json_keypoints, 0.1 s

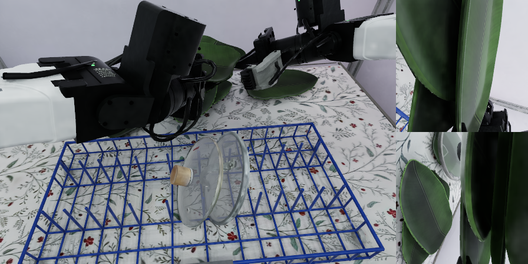R 530 -115 181, 38 83 -41, 27 33 91, 2. L 422 -19 221, 84 -31 -44, 42 -15 90, 2. Camera 37 -11 486, 69 -1 -73, -6 -100 -3
{"right": {"points": [483.8, -214.6, 230.7, 526.8, -119.1, 171.1, 532.7, -111.8, 191.1]}, "left": {"points": [321.4, 18.8, 274.3, 427.0, -20.2, 231.2, 417.7, -17.0, 211.3]}}

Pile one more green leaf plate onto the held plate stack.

{"right": {"points": [483.3, -214.4, 230.9, 527.2, -118.7, 172.5, 532.5, -112.1, 190.7]}, "left": {"points": [322.2, 24.7, 264.4, 427.6, -16.4, 223.0, 419.5, -14.1, 204.9]}}
